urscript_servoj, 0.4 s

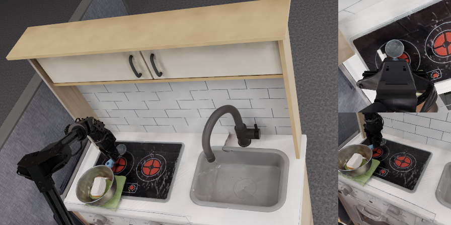R joints 21 24 9 1 54 40, 337 130 103, 2 1 -100, -35 -93 -1, 17. Camera -188 -513 957, 57 42 -70, 28 -91 -31
servoj([0.3617, 0.4202, 0.1579, 0.0253, 0.9493, 0.6985])
rq_move(171)

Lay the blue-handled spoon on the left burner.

servoj([0.3678, 0.4468, 0.1665, 0.0260, 0.9184, 0.7086])
rq_move(255)
